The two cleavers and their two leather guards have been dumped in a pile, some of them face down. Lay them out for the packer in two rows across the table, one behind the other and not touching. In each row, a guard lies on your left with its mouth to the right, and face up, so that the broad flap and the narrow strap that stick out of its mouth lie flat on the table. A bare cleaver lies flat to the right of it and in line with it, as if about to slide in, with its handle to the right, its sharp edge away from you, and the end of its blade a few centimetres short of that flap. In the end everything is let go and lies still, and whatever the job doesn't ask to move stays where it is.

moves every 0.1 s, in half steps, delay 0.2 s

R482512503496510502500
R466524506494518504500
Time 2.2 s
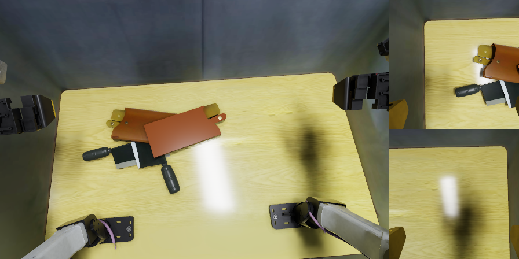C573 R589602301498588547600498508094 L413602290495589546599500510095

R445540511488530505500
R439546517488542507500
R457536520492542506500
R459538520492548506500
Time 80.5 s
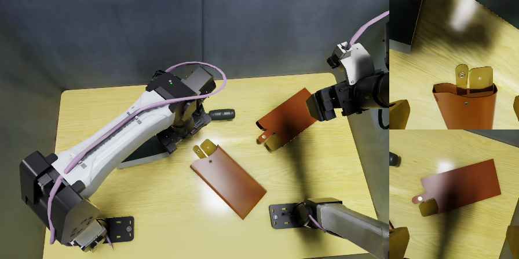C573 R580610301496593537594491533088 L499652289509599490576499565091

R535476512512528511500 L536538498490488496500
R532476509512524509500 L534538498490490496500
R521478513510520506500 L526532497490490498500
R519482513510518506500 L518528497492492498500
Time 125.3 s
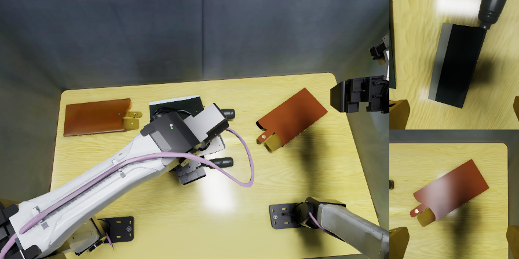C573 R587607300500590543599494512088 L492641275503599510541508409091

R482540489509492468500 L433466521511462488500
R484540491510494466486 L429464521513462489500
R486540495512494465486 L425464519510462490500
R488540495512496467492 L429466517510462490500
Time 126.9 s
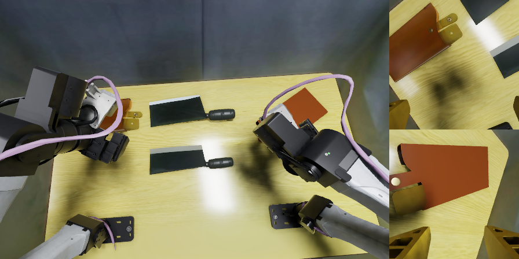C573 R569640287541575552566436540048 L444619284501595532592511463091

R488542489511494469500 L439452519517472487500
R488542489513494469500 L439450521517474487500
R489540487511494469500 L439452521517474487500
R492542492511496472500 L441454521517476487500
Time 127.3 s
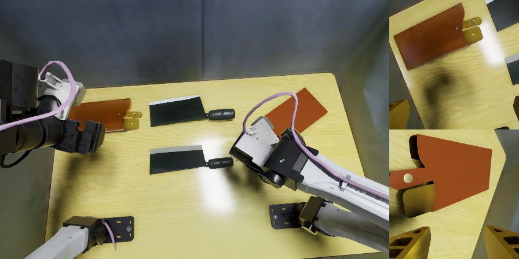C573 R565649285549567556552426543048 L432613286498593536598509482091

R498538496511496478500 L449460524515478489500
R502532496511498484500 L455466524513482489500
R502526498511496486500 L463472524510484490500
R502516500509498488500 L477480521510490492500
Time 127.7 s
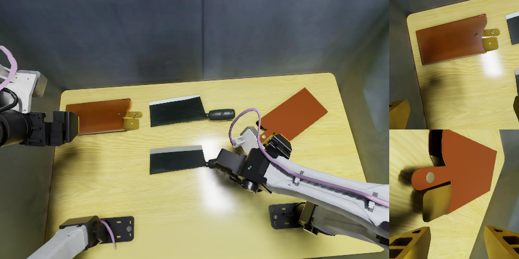C573 R562657283554561558543421543048 L421607287496591541600506498091

R506512500506498490500 L483480519510492492500
R508510500506498490500 L483480519510494492500
R508510498506496490500 L481478521510492494500
R510510498505496488500 L481480521510494494500
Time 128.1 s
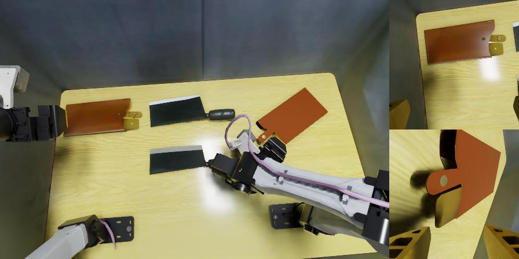C573 R561661283555559559542419542048 L417605287495591542600504504091

R510508498504498490500 L485484521510494494500
R510508500504498490500 L483484519510494494500
R510508500504498490500 L485482519510494494500
R512506499505496488500 L487482519510496496500
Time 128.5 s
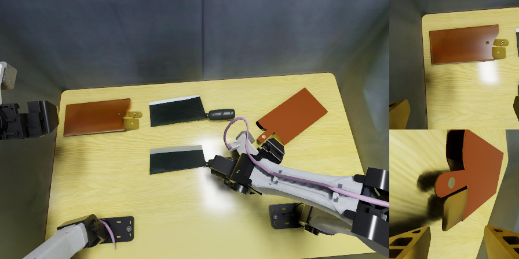C573 R561663283555559560542419542048 L414603288494590543600502508091

R512500499505496488500 L493486520510498496500
R512496499502496490500 L497490518508498496500
R512494501502498490500 L497490518508500496500
R514494499503498488500 L497490518508500496500
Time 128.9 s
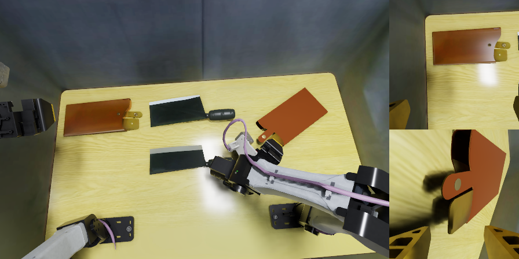C573 R561664283554558560541419542048 L413603288494590543600502510091

R514494499503498488500 L497490518508500496500
R514494499503498488500 L497490518508500496500
R514492499503498488500 L497488518508500496500
R514492499503498488500 L497490516508500498500
R514492499503498488500 L497492516508500498500
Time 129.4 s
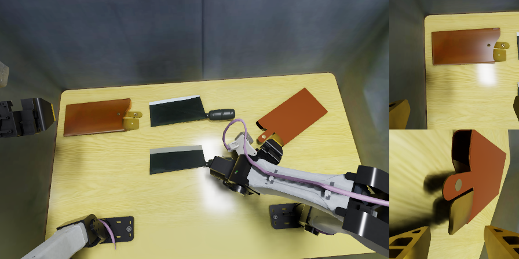C573 R561665283554558560541419541048 L413602289495590543600501510091

R514492499503498488500 L497492514508500498500
R514492499503498488500 L497492514508500498500
R514494499502498490500 L497492514508500500500
R512494499500498492500 L497492514508500500500
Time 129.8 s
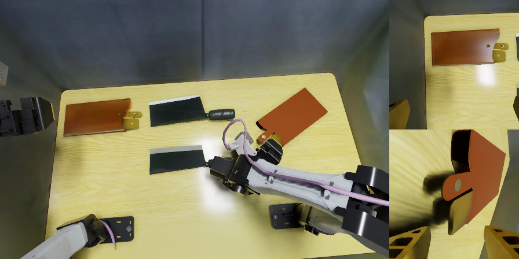C573 R561664283555557561541418541048 L413602289495590544600500510091

R510496498500498494500 L497492514508500500500
R506496498 L497492514508500500500
R506498498 L497492514508500500500
R504498498 L497492514508500500500
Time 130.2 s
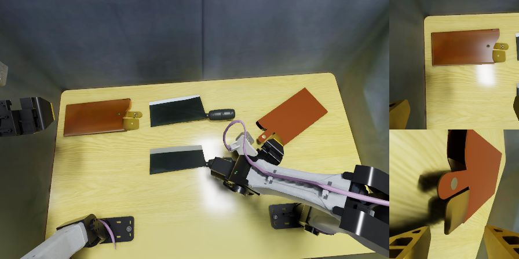C573 R562664283556556562539417540048 L413602289495590544600500510091

R504498496 L497492514506500500500
R504498496 L500494510
R506498496 L500496508
R506498498 L500496506
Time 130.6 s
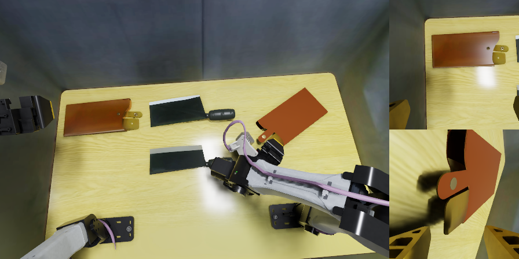C573 R562664283556556562538417540048 L413602290495589545600501510091

R506498498 L500496506
R506498498 L500496506
R506498498 L500496506
R506498498 L500496506
R506498498 L500496506
R504498498 L500496506
L500498506
L500500504
hold
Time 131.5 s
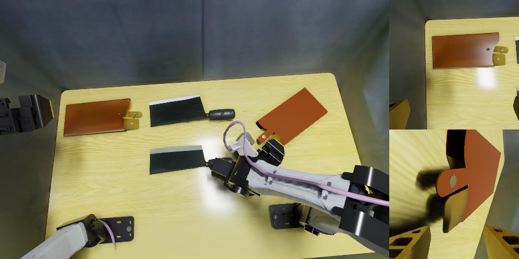C573 R562664283556555562537417540048 L413601290495589546600501510091

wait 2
R504506504
R508512510500502500500
R517520519
R519526529500504502500
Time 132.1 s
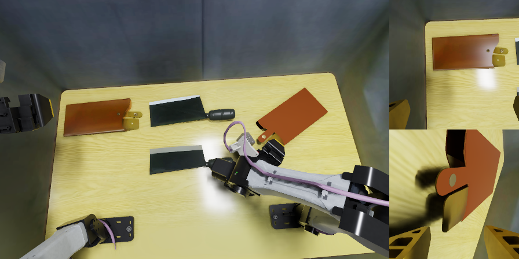C573 R563664282557555562536416541048 L412601290495589546600501510091

R513522525
R505516526
R503512526
R507510526
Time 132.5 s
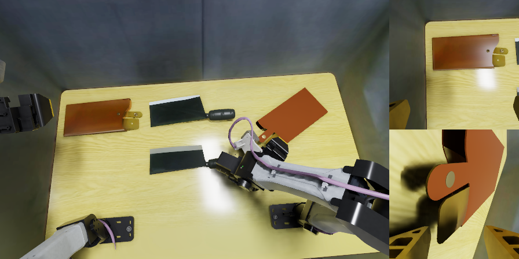C573 R567667285559555560536416541048 L412601290495589546600501510091

R507506526
R501508520502498506500
R501508518502500508500
R501508518500500508500
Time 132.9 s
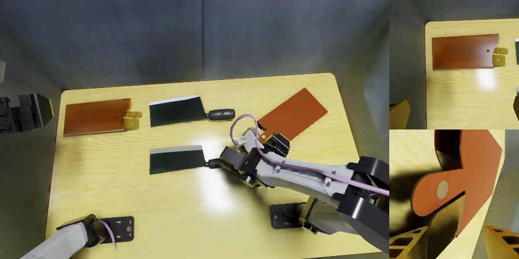C573 R569667288559553560534415541047 L412601290495589546600501510091

R503510518500500510500
R501510516500500510500
R497510512500500508500
R494510508500500508500
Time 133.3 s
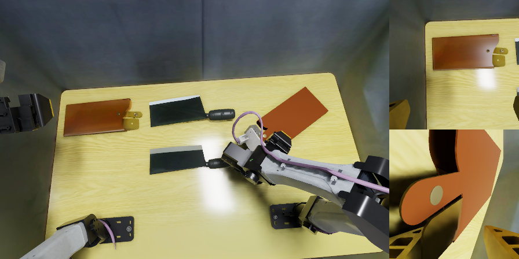C573 R571667290559553561534415541047 L412601290495589546600501510091

R494510506500502508500
R494510506500502510500
R494510506500502510500
R494510506500502510500
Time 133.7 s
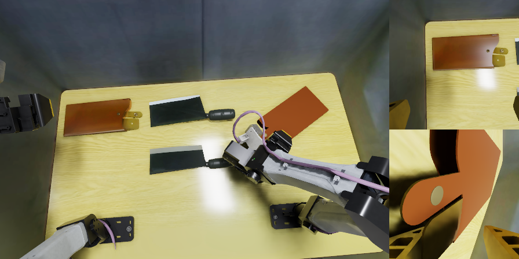C573 R571667290559553561533415541047 L412601290495589546600501510091

R494510506502502510500
R494510504502502510500
R494510504500502510500
R494510502500502510500
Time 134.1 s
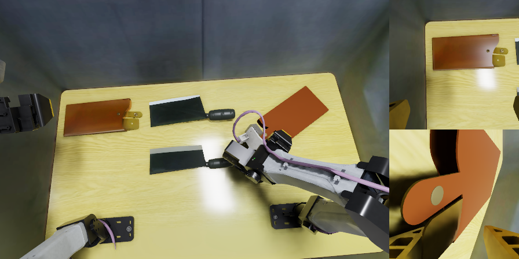C573 R571667291559553561533415541047 L412601290495589546600501510091

R494510502500502510500
R494510502500502510500
R494510502500502508500
R494504502500502508491
R494500502500502508491
R498484506500502508483
